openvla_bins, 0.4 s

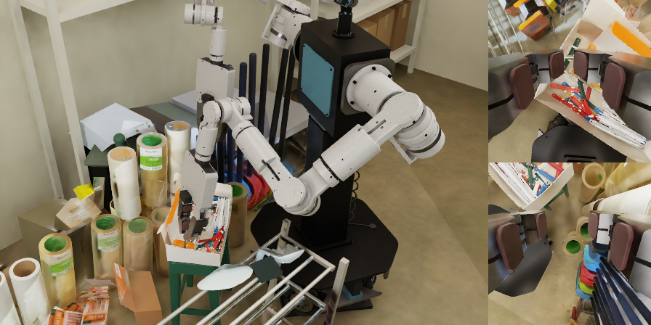R -123 -102 2099, -9 88 47, -71 -39 58, 71. L -184 234 1807, -21 85 49, -44 -53 73, 21. Camera 1755, 0 -83 -56

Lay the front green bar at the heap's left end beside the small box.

128 128 128 128 128 128 178 106 129 136 102 171 172 50
